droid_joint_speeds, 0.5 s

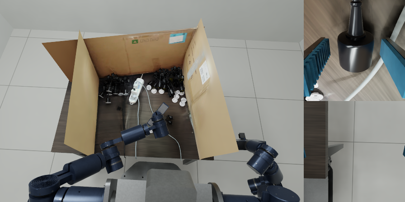R joints 121 -67 60 134 34 -127 -131, 311 -421 164, 32 2 -95, 4 -100 -1, 92. L joints -120 -123 151 -46 9 76 58, 504 7 31, 41 -5 -91, -73 58 -36, 47. Camera 76 50 1221, 40 0 -92, 5 -100 2

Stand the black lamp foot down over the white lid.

[0.00, 0.00, 0.00, 0.00, 0.00, 0.00, 0.00, 0.01, -0.01, -0.01, -0.02, 0.06, 0.00, -0.07, 0.00, 0.59]
